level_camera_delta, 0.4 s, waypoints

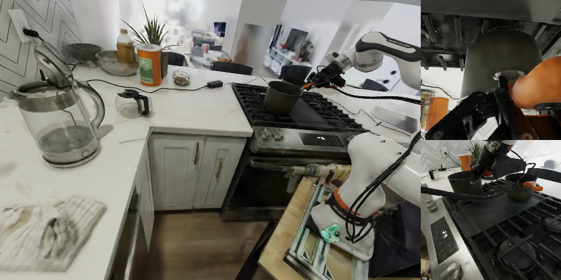R 601 282 936, -70 69 -17, 24 0 -97, 29. Camera 467, 10 62 78, 99 -15 0

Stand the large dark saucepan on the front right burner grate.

R496454500498500504471
